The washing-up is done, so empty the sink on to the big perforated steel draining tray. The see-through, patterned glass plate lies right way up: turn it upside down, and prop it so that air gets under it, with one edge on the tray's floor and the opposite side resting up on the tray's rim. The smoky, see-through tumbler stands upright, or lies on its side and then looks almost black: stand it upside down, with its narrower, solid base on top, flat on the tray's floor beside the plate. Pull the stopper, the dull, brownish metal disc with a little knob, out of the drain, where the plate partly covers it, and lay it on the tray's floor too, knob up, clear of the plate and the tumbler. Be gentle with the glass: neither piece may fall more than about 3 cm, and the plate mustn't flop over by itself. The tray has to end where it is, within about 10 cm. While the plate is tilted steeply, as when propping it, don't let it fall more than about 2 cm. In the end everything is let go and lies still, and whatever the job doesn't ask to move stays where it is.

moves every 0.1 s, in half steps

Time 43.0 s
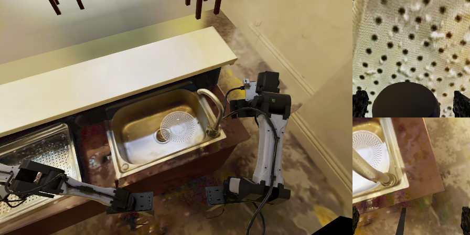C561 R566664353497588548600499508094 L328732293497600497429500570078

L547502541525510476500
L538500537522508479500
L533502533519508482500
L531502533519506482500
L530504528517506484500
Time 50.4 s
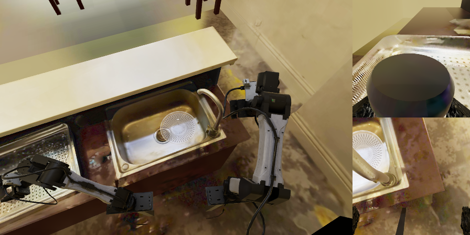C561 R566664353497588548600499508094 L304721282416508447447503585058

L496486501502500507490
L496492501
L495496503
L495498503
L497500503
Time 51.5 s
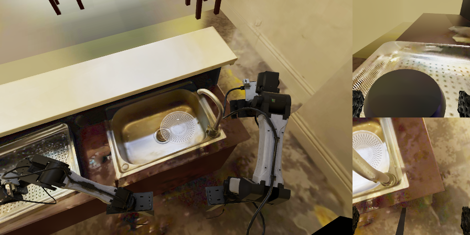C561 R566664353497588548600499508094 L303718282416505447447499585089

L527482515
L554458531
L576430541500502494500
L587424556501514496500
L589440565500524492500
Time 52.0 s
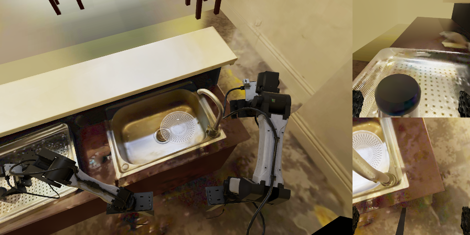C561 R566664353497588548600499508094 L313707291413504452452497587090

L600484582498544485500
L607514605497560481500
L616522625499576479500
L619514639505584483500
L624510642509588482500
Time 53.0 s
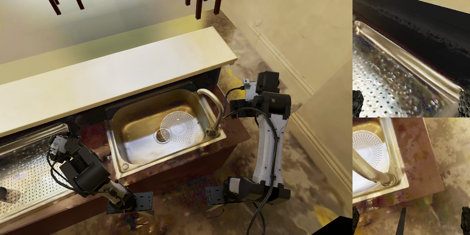C561 R566664353497588548600499508094 L360704338410515541539487591090

L664548615513580458500
L669552606512578454500
L674558599512576447500
L678560592511574443500
L683564583506570439500
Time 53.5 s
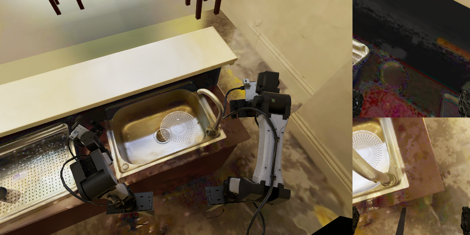C561 R566664353497588548600499508094 L389707361444523579571464561090

L685564573502566436500
L684576563495564433500
L682588556487562430500
L676604546477560432492
L676606538472560435491
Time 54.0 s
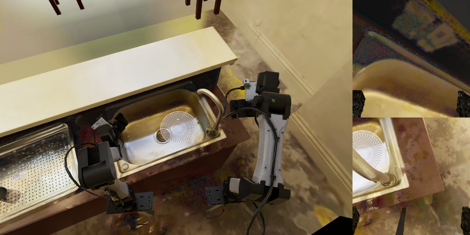C561 R566664353497588548600499508094 L422718376490536593572438532084

L671614520467558438485
L666624504460556440490
L659636486455554445483
L653638476454552449488
L643644459450550454480
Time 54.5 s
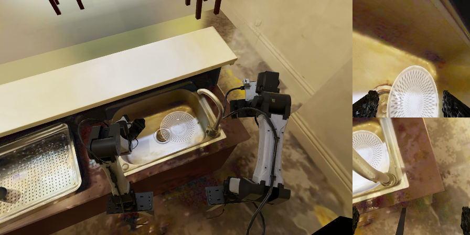C561 R566664353497588548600499508094 L451742380532552579559424525058

L635646449449548458486
L617636440452542463482
L604628434453538467489
L579600434460530473490
L559576439464524478495
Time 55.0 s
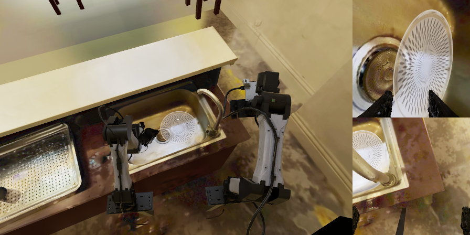C561 R566664353497588548600499508094 L469766376556559558552420530034

L538544448473516485500
L526528455476512488500
L520522456478510490500
L518522455480508491500
L516522455479508492500
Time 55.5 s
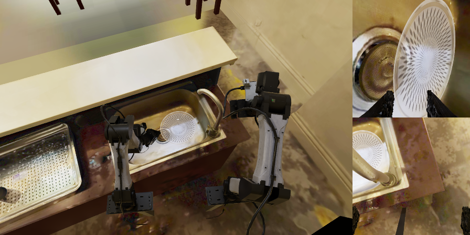C561 R566664353497588548600499508094 L471768375560558555551419529033

L516524455479508492500
L514524456479506494500
L510520463483504495500
L505514472488502497500
L503508482492500498500
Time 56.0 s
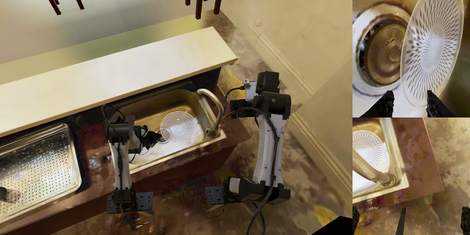C561 R566664353497588548600499508094 L473770370564560548550420534033

L501506490
hold
hold
hold
L505514505
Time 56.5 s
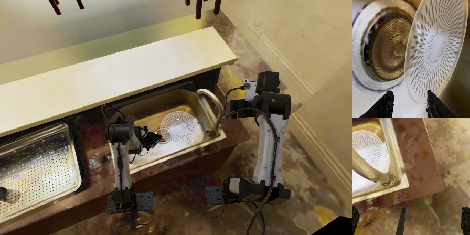C561 R566664353497588548600499508094 L473771369564561547549421536033

L512528509
L516538517
L516532535512500503500
L506508547518498503500
L497496543517496505500
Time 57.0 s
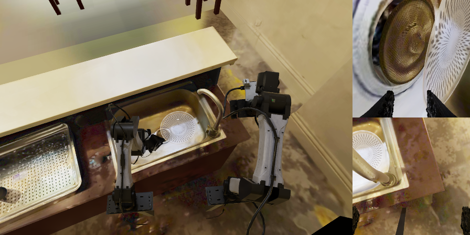C561 R566664353497588548600499508094 L477778368566561544548421537033

L492496529511494505500
L491496527511494507500
L491496527511494507500
L491498527511494507500
L491496525509496504500
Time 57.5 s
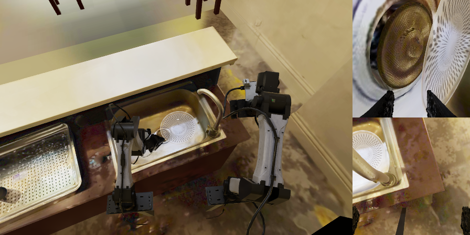C561 R566664353497588548600499508094 L477778369565561545549421536033

L492496521507496504500
L494496515505498503500
L496496509
L498496506
L498496506
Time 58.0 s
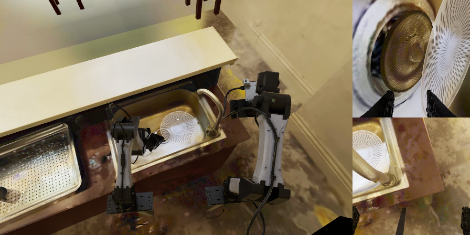C561 R566664353497588548600499508094 L476778371563561547550421536033

L498496506
L501496504
L501496502
L501496502
L499496502
L499496502
L501496502
hold
L501496502
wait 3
L509498506
L515498512
L520498518
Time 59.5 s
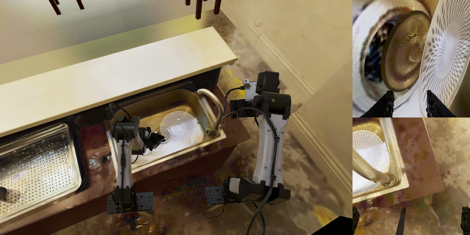C561 R566664353497588548600499508094 L477778372564561548550420534033

L526500517
L525506515
L523510508492496498500
L519514505490494497500
L518518503490494497500
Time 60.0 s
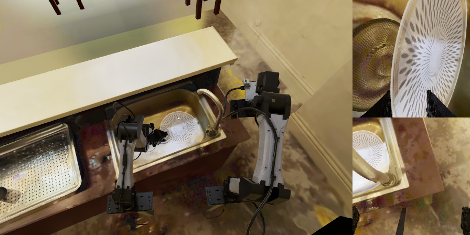C561 R566664353497588548600499508094 L481776377564559550551419530033

L514520495490496499500
L510518492490496499500
L507516489490498497500
L505516489490498497500
L505516489490498497500
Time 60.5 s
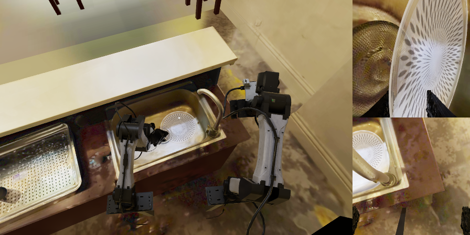C561 R566664353497588548600499508094 L482776378563559550550419531033

L505516487490498497500
L505514487490498497494
L503510488492500498494
L500504492494500500470
L500500494496500501473
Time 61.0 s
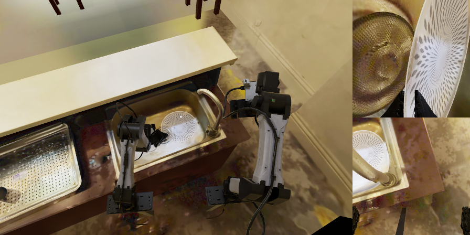C561 R566664353497588548600499508094 L483777378565558549548419533010

L499496496498500499490
L494508484493498504492
L492500481490498508493
L493492480490498508493
L493476480489498510494
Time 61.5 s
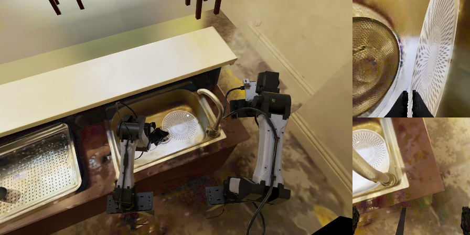C561 R566664353497588548600499508094 L484774379567555550546417531007

L494460482489500510494
L496442484489500510495
L500430485492500508495
L503426490496502507495
L506426493
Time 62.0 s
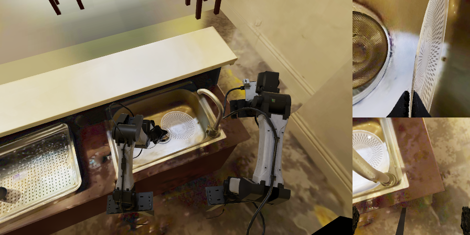C561 R566664353497588548600499508094 L483766378562562548549421537005

L507442498
L506450500506504500496
L505456503509504498496
L505458503509504496496
L505458503509504496496
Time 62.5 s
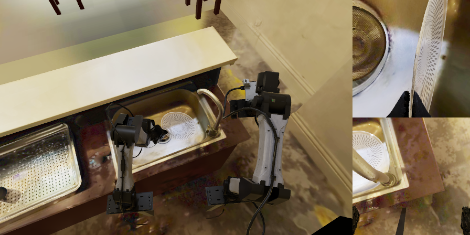C561 R566664353497588548600499508094 L483764377562563547550423539005

L505458503509504496496
L506460508509504496496
L507462514511504497496
L508466519513504497496
L508470519514504495496
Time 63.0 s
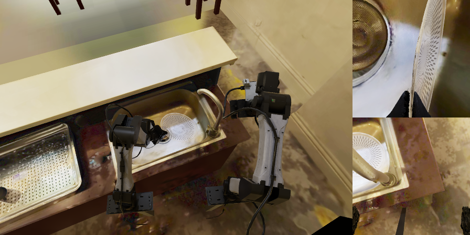C561 R566664353497588548600499508094 L483763375561565545550424541005

L508472519514504495496
L506476518514504495496
L506478516511504497496
L507480514511502497496
L507480514509502496496
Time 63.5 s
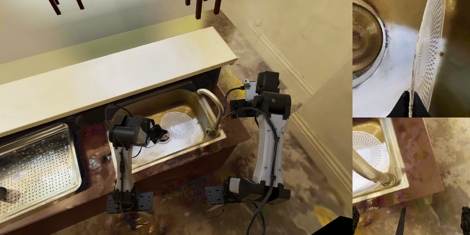C561 R566664353497588548600499508094 L483761376562564546551423538005

L505484512509502496496
L506488508505502495496
L503494505
hold
hold
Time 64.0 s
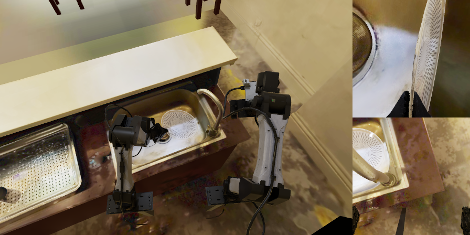C561 R566664353497588548600499508094 L484759377564561548550421535005

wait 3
L488490491498498501496
L476476479495498503496
L452440461495498513496
L428414444491496525496
L415402438489498543496
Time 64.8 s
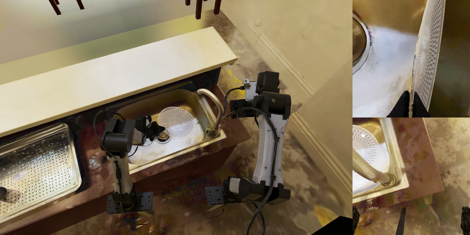C561 R566664353497588548600499508094 L479745375561561551553421531005

L411408435487498559496
L414430428478502575496
L409452420469504585496
L408462424465508592496
L407458428466512599496
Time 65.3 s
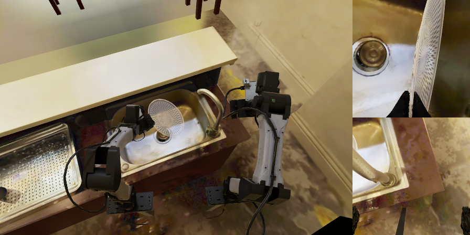C561 R566664353497588548600499508094 L468719370537577553579445525005

L412452427468518599496
L411444429468522599496
L408440433467524601496
L403434435469524603496
L401432435471524604496
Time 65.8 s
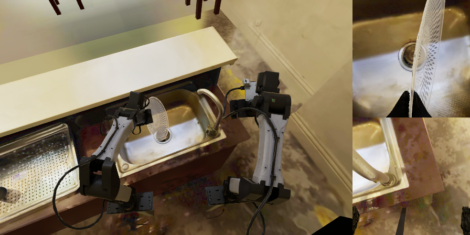C561 R566664353497588548600499508094 L461703366507589545599488509005

L398430432470524606496
L392426430470524608496
L386420429469524612496
L381414427470524614496
L377408426471522619496
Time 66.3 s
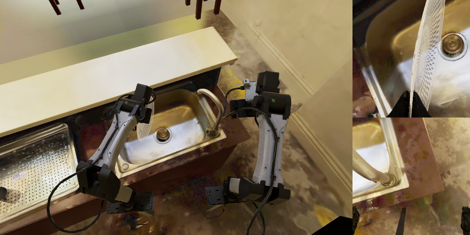C561 R566664353497588548600499508094 L455688361478587544594531486005

L372402421472520621496
L367392417476520624496
L360380412479516627496
L357372407483514630496
L348372394485506635496
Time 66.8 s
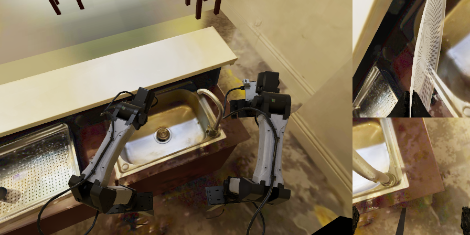C561 R566664353497588548600499508094 L445673352452572551568567470005

L343376380486500639496
L328396352488484640496
L323406332493470637496
L325432330498452617496
L335450341503436598496
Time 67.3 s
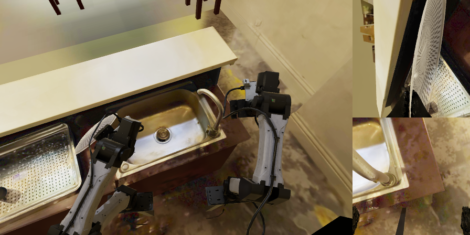C561 R566664353497588548600499508094 L422665327427543554534591475005

L349468374502420581496
L366482397496412569496
L372488419493404558496
L376494430491398551496
L369502441490394545496
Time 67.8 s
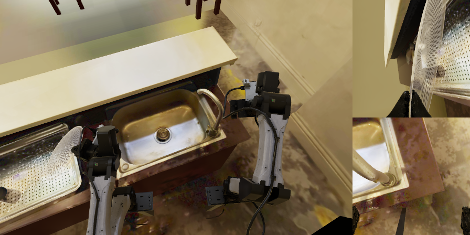C561 R566664353497588548600499508094 L398671314406528519528596495005

L364514450487394540496
L369530470488410532496
L380536483489424526496
L405540494493444519496
L418546503494456515496
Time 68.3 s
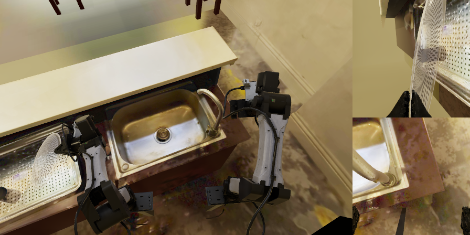C561 R566664353497588548600499508094 L374686319405527485527596503005

L445546498492464514496
L463542490494468517496
L479528476491468518496
L487524463489466520496
L500534454483466518496
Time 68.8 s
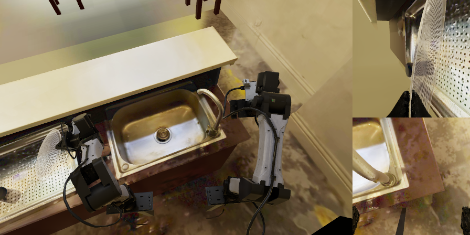C561 R566664353497588548600499508094 L367696327405529488528596509005

L509544451479468515496
L520554454479470511507
L527558460480472511500
L534564465480476511514
L539574463479478511508
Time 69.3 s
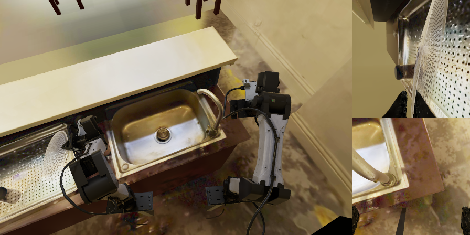C561 R566664353497588548600499508094 L370704330405529490528595514012

L539582454473476507521
L535584445469474508515
L528580439467474508513
L523578436465476505500
L519574435465478505500
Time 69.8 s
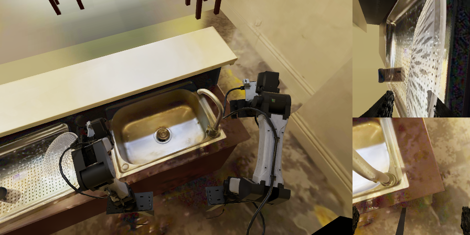C561 R566664353497588548600499508094 L375716334405532493530594517033

L519570437466480503500
L517558434464480505500
L513544433464480505500
L512534431461480506500
L512532431461480506500
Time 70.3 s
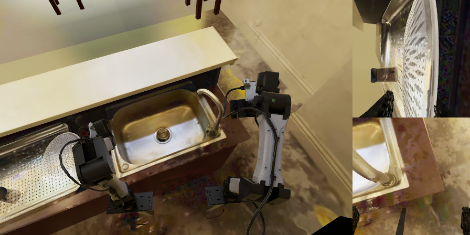C561 R566664353497588548600499508094 L376720335406533493531593520033

L512532431459480506500
L512532431459480506500
L510528430459482506500
L507514434461482508500
L506504444465486507500
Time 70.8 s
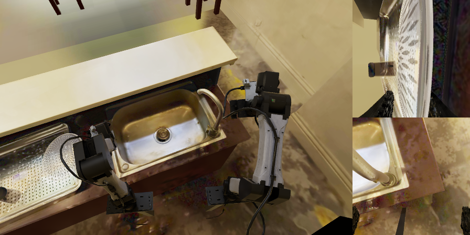C561 R566664353497588548600499508094 L376724331406532488530594516033

L505500456470488505500
L505498464474492504500
L503500472479494503500
L503502480484496500500
L503504488488498499500
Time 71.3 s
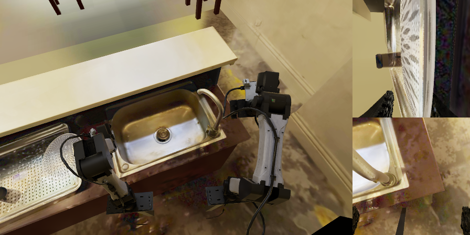C561 R566664353497588548600499508094 L377724327406528481527596508033

L502502494492500498500
hold
hold
L499498504
L499498504
L499498504
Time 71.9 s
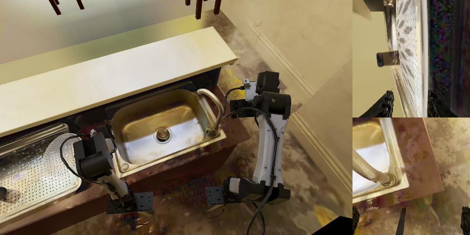C561 R566664353497588548600499508094 L377724326406528480527596505033

L499498504
L499500504
L499500504
L499500504
L516494508
L532490512505500497500
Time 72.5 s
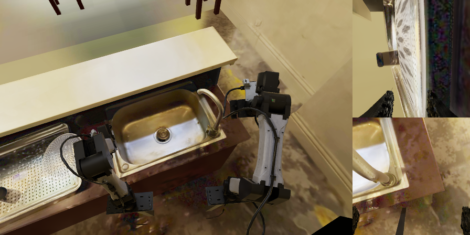C561 R566664353497588548600499508094 L378724326406528480528596504033

L549482517
L560474514506498502500
L559472511505502503500
L554476508500504506500
L564480525503516505500
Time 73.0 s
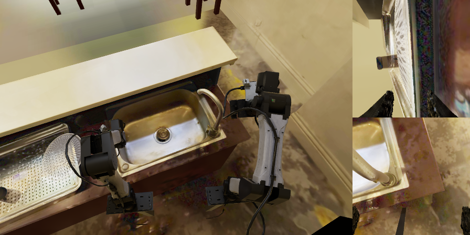C561 R566664353497588548600499508094 L390722332406530487530595505033

L573478552507526504500
L600488578513538497500
L614494594518542488500
L627512599520542472500
L632534597517540457500
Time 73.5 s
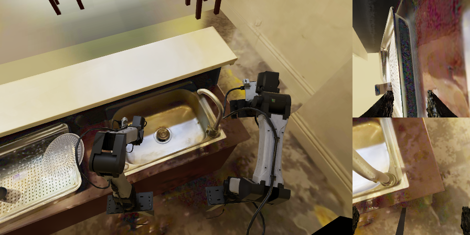C561 R566664353497588548600499508094 L412721349408535517536593503033

L635560583512536439500
L639582576507532427500
L643604571503528416500
L648616568503526408500
L653624565504524400500
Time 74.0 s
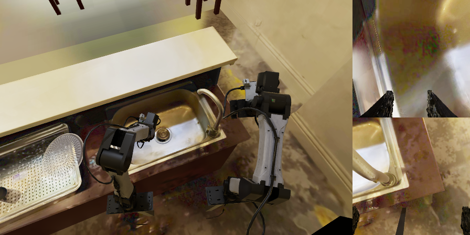C561 R566664353497588548600499508094 L436737360435568533570571491033

L659624564505524394500
L666620568505526394500
L673616572507526394500
L665600572508526405500
L655582572510526414500
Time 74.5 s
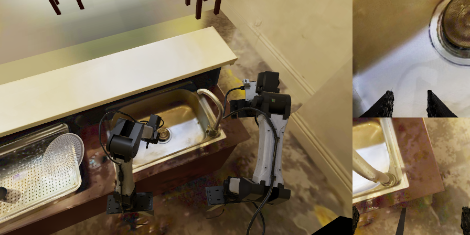C561 R566664353497588548600499508094 L460762366483593533594525477033

L627552566513520433500
L607530559513516450500
L577506547514510464500
L556494538513506474500
L540492529509504480500
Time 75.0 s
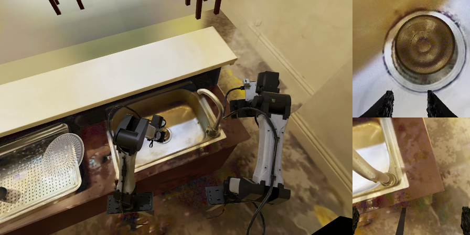C561 R566664353497588548600499508094 L471768371503593536596507472033

L533492525508502484500
L529494522506502485500
L527494522506502485500
L525496517505502489500
L516498510504502493500
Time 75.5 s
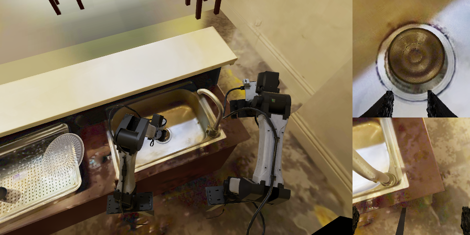C561 R566664353497588548600499508094 L474768374509592538596503471033

L509500504
hold
hold
hold
hold
L500516506
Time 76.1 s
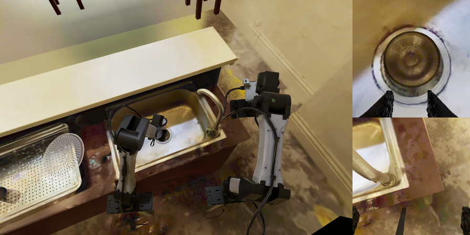C561 R566664353497588548600499508094 L475768374510592539596502471033

L504530516
L508548525500500500495
L508556531500500500495
L509550529
L507542527
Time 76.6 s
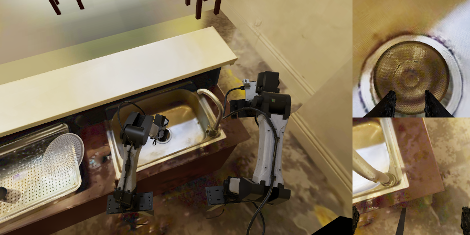C561 R566664353497588548600499508094 L476778379510592538596502471029

L506528518
L505520514
L502510507
L501504502
L499504496
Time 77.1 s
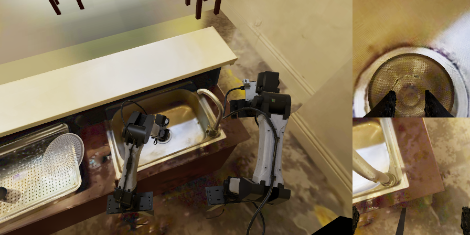C561 R566664353497588548600499508094 L477781382511591540596502471029

L498506493
L498506493
L498506493
L498504493
L498506493
L498504493
L498504493
L498504493
L498504493
L498504493498500501495
L498504493498500501495
L498504493
L498504493
L498504493
L498504493
L498504493
L498504493
L498504493
L498504493
L498504493
